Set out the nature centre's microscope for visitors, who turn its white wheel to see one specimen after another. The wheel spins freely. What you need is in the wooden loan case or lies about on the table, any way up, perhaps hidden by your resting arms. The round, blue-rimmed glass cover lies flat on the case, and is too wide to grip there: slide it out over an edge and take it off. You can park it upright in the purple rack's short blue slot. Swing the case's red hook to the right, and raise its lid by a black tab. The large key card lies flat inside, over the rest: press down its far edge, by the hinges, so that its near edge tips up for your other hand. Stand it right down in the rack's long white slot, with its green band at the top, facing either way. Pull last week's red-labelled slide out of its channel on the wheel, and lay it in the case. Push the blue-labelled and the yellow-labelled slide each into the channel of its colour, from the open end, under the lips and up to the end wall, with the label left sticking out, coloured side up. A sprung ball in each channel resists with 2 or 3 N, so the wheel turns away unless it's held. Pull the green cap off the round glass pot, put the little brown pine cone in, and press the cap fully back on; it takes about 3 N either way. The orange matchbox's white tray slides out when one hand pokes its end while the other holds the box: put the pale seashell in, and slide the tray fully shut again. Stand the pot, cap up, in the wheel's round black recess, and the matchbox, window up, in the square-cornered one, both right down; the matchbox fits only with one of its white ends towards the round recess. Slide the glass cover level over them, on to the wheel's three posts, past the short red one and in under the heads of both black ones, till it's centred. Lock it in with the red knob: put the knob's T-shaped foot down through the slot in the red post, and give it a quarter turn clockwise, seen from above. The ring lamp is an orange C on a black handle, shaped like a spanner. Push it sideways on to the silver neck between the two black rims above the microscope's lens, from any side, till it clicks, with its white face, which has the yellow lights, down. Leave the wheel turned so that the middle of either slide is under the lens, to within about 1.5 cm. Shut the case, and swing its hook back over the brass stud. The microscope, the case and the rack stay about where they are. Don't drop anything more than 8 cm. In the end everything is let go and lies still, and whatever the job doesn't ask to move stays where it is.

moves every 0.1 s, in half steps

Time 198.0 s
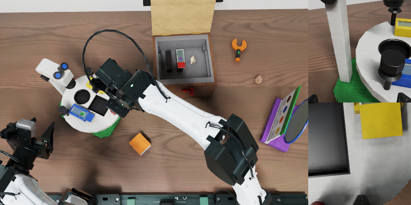C570 R468696323466592521553501585000 L417683304519531593598503479056

R513508492 L446418562518500509500
R511502494 L447436560510494490500
R507492483500500502500 L455462544506492477500
R505482473503500504500 L461474531506492475500
R500478453 L469478522504494479500
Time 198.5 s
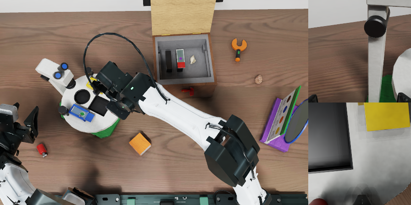C570 R469697320467592521554500584000 L406677314515525595599503483056

R493478438 L477476518506498485500
R485480436 L484470513507500493500
R479482437 L488466510508502499500
R463484448 L491464508509502503500
R452482456501504504500 L493462509509504505500
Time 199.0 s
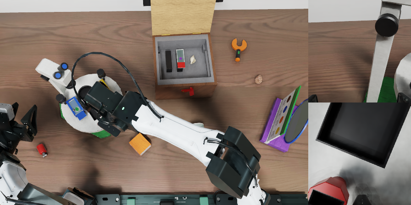C570 R464696309466592521552500585000 L404678315515525596599496486056

R443480465503504506500 L493462509509504507500
R438490472 L493464507509504507500
R441506478 L497472505507504505500
R441512486 L503482504504504501500
R440508496 L504488501
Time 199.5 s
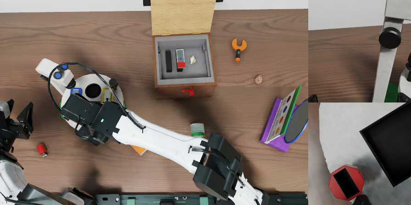C570 R450693302464591522553500585000 L402675316515523596599498485056

R443506502 L504492499
R454506506 L504496499
R465504506 L502496500
R481502505
R490500504
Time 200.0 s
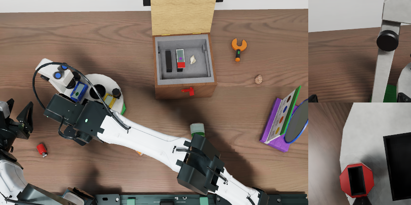C570 R442693303464591522554500584000 L403674316516522596599498484056

R500486502
R504474501
R505464503
R503460504
R501474504
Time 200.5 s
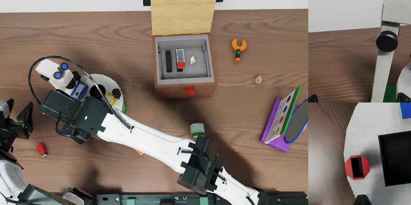C570 R443684302464590523554500584000 L403674316516522596599498484056

R501488504
R501504504
R501512504
R501514504
R503512504
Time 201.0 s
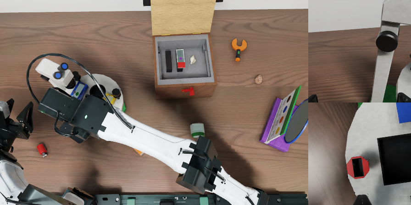C570 R443683302463590523554500584000 L403674316516522596599498484056

R503510504
R503510504
R501510504
R501506504
R501502504
hold
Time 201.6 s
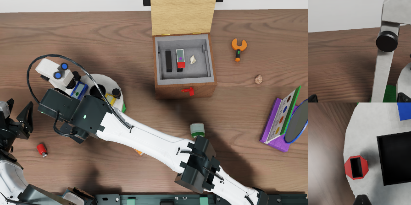C570 R443684302465591523554500584000 L403674316516522596599498484056

hold
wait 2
R519488505502502500500
R538476510504506497500
R568448517510514500500 L510494500499500504500
R591404531517520507500 L522488500495502509500
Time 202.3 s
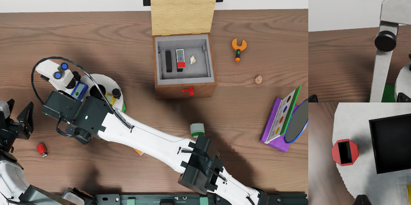C570 R448686303470592524556496583000 L404673316516523596599498484056

R608366548525526516500 L546484494484502515500
R618358561527528518500 L561484491475502522500
R627378565525530516500 L581480486465504534500
R630400569523530514500 L593480484456504542500
R630416569519528515500 L598486481449504545508
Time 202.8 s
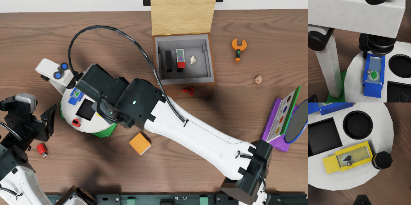C570 R468664314467585542569491572000 L423669312521543588597499477056

R629420567517526515500 L592492480445502546508
R627418567515522518500 L580508484440498543508
R623418566514520520500 L569520488440492539505
R618416561510518525500 L567530488439490537508
R612416552509516527500 L569536490439490537506
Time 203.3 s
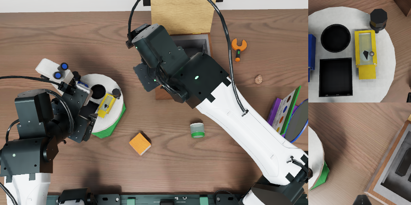C570 R496647333468575558585495553000 L453668306520580556589509455071

R593428535504510526500 L572542492442494538507
R576436519502506524500 L574546495448496539505
R547446504501502520500 L574560495452502537507
R529450493501498518500 L574570493455506536505
R514456485502496514500 L569586490457510532506
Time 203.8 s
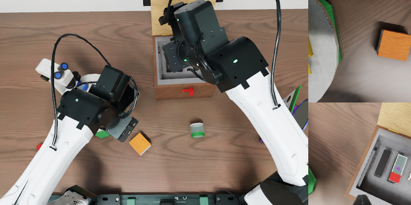C570 R509641340467573560589503546000 L473680302504598517581507441082

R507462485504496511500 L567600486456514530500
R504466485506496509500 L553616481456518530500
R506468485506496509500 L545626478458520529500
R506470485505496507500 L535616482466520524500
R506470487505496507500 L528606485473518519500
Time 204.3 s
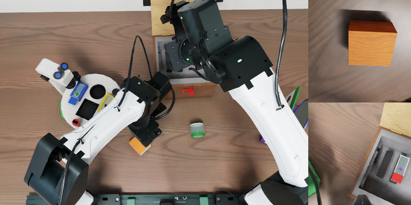C570 R509640339464572560588506547000 L484702299486598489572503430084

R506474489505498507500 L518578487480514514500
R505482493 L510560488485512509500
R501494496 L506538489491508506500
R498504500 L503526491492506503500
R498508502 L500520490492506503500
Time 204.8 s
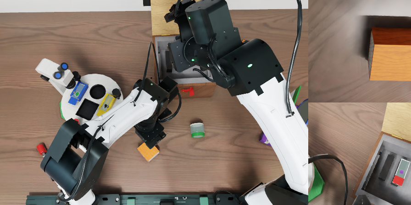C570 R510636338461569561588507547000 L486709299482597485568501427084

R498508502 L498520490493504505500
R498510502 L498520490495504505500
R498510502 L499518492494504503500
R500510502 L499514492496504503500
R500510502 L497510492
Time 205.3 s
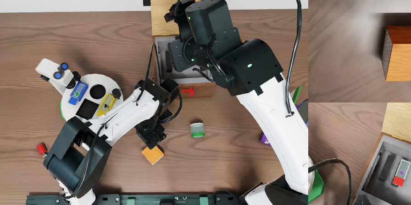C570 R510636338461569561588507547000 L486710298481597484567501426084

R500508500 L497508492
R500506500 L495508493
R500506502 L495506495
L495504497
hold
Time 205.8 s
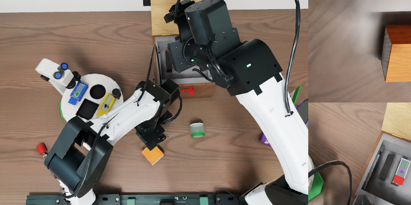C570 R510636338462570561588507547000 L486711298481597483567500426084

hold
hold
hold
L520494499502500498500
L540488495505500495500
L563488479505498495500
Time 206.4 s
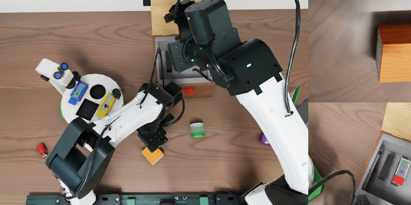C570 R510636338462570561588507547000 L489711296480597484565501424084

L580488468505496495500
L563494465502492498500
L537500467498490500500
L517498483498488500500
L509496494500490500500
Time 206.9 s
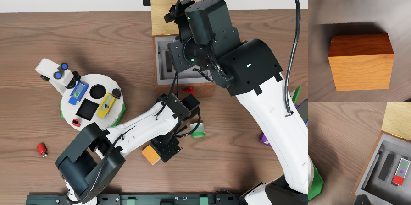C570 R510636338462570561588507547000 L497712289480597484565501424084

L506496497500492500500
L504496499
L504496499
L504496499
L504496499
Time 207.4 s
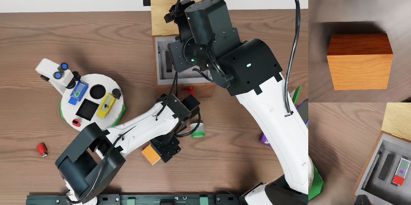C570 R510637338462570561588507547000 L497712289480597483566501425084

L504496501
L505496503
L505496503
L505496503
L505496503
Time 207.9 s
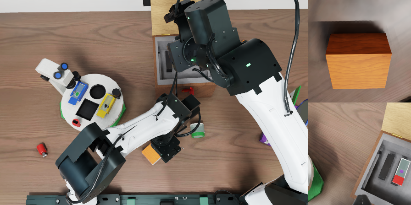C570 R510637338462570561588507547000 L497711289480596483567501426084

L502498502
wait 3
L490514492498500502500
L481528483495500505500
L474550476495500507500
L469566473495500507500
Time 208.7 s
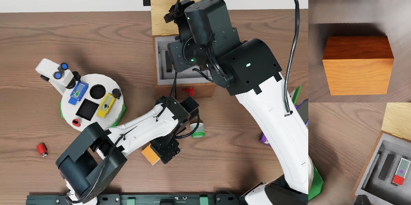C570 R510637338462570561588507547000 L496715288480597483567501426084

L469566475495498507500
L470558477495498507500
L474546480495498505500
L477538482497500505500
L489524494498500502500
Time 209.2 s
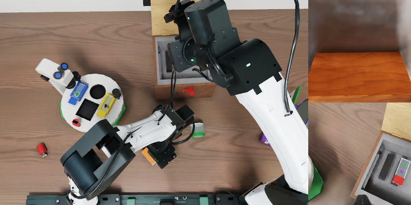C570 R510637338462570561588507547000 L494724286479596482567501426084

L500512502502500500500
L501508504
L500506502
L498504500
L498504500
L498504500
L498504500
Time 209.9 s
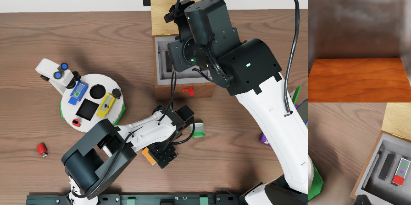C570 R510637338462570561588507547000 L495725286480596483567501426084

L498504500
L496504499
L496504499
L494504499
L493504497
L495502497
L495502497
L495502497
L495502497
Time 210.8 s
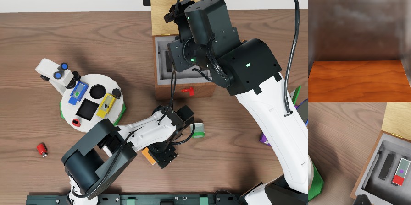C570 R510637338462570561588507547000 L494725286480596483567501426084

hold
L500500500500500500494
L500500502500500500494
L500500502500500500488
L500500502500500500488
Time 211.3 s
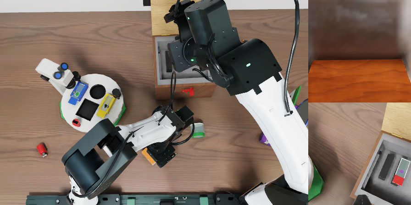C570 R510637338462570561588507547000 L494725286480596483567501426072

L500498502500500500488
L502498502500500500488
L502498502500500498488
L503500504500500498488
L502498502500500498488
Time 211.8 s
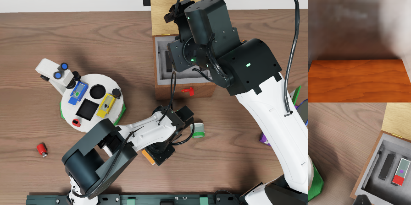C570 R510637338462570561588507547000 L494725286480596483567501426056

L502498502500500500494
L502498502500500500494
L503498504502500498494
L503498504502500498504
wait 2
L515478514505500495500
L528458524508500490500
L532442531509496484500
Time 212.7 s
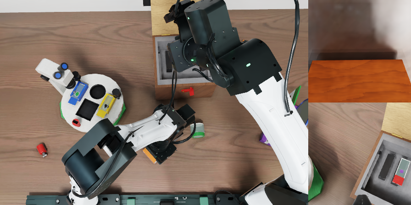C570 R510637338462570561588507547000 L496723287481597484567501426056

L526436532511494482500
R505524491492502503500 L522446525515488467500
R509550484483504509500 L522460525518482450500
R522574464470508525514 L524466522518480440500
R531568446465512547509 L523470514516482438500
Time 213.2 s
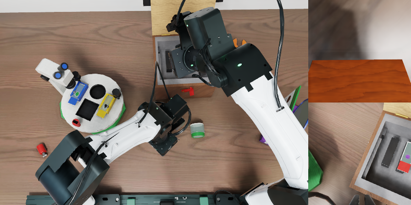C570 R513650337461575553589515543008 L502716295510600498572492431056

R534564429460516562520 L531470515515484434500
R529566420455516569512 L533468513515488434500
R522574417451516571522 L533468513515490434500
R518582418448514574516 L532468511517494434500
R518580418446514574523 L532470509517498436500
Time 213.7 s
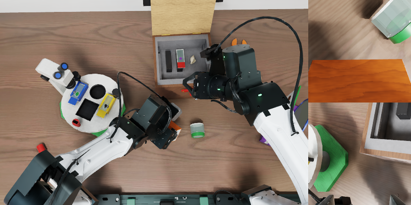C570 R522671326440568542579558520042 L510710304553582521569473432056

R516578418444514575515 L529470505516502438500
R515568420446512576522 L525482502513506447500
R515564424448510576516 L522492498510508452500
R516560426450510576512 L522496496509510458500
R514560429450508574500 L521506492508512462500
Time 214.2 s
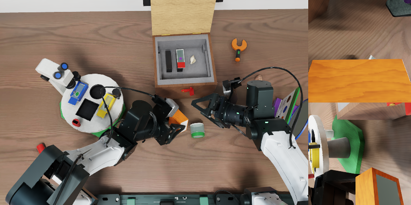C570 R530691315419546536546588489071 L518704310580550533554464424056

R511548435452504565500 L519504491508512466500
R507540444455502556500 L519504493509512468500
R501520459469498542500 L513506492506512475500
R499508468475496531500 L511508492505510481500
R497498480485496519500 L504508489502508487500
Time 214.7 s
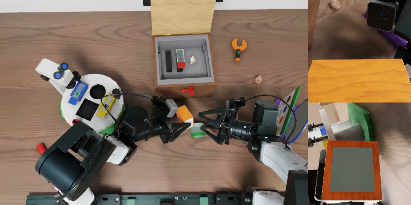C570 R533700308410530532521593470072 L522702312590528534543465417056

R496492487492496512500 L502508489499508492500
R494490491495496507500 L498508488495506497500
R495492493497498507500 L496506490495504497500
R497492494 L495502493
R497494494 L495506493
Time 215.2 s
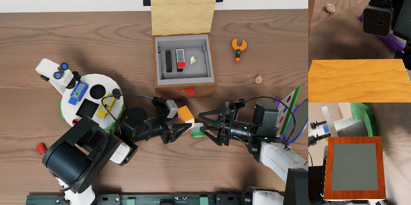C570 R532700307409528531517593467072 L523703311591524532539464415056

R497494494 L493506493
R497496496 L493506493
L495504493
L497502494
hold
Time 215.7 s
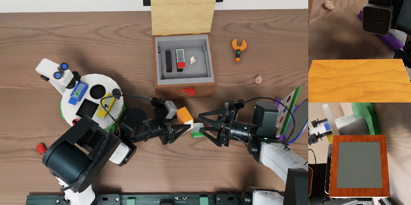C570 R532699306408527530516593466072 L523703311592525531539463416056

hold
hold
hold
hold
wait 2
R492502501500498498500
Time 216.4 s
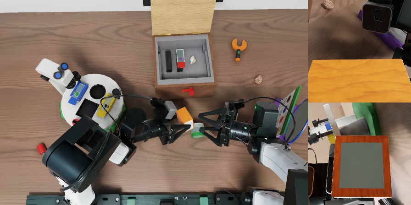C570 R532699306408526530516593467072 L523703310592525531539463416056

R482504501
R465508506
R453518508490500500500
R453528510480504499500
R457536509475506498500
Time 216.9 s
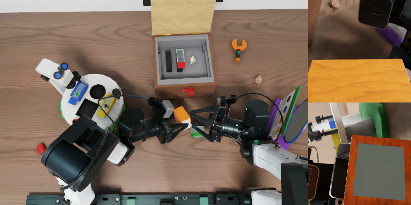C570 R525698309408524531517595475072 L520704312590526534542462418056

R462532504478504500500 L511494496
R463528496480500501500 L518490489504510497500
R470522489480496503500 L525484481503514495500
R473518484482494503500 L530480476503518493500
R477514482484490503500 L532478474505518493500
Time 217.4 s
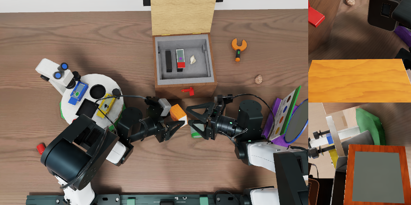C570 R523700313411527536515594469072 L518706314587529539548463420056

R476512480489488504500 L534476474505520493500
R476510480490488504500 L534476474505520493500
R488510490492494501500 L520480488503512495500
R493508495494498501500 L510484500503504495500
R498508498 L505490505
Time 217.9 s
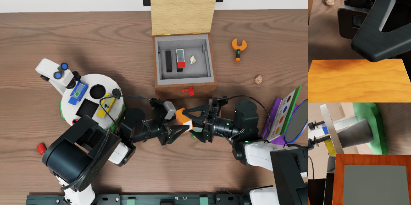C570 R520701310408526530515593466072 L522704310592525531539462416056

R500506500 L503492506
L501494506
L499496506
L499496506
L499496506
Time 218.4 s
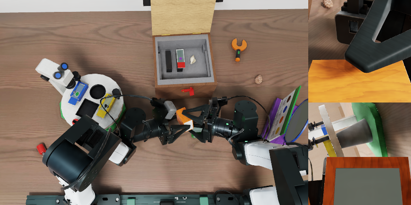C570 R520702310408526530515593465072 L522704310592525530538462416056

L499498504
L499498504
L499500504
hold
hold
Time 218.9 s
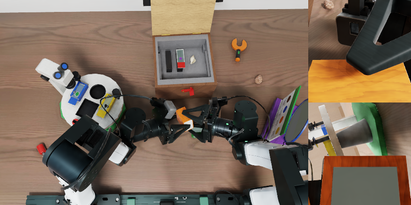C570 R520702310408526530515593465072 L522703311592524531539462416056

hold
hold
hold
R500500502500500498494
R500500502500500498494
R500498502502500500488
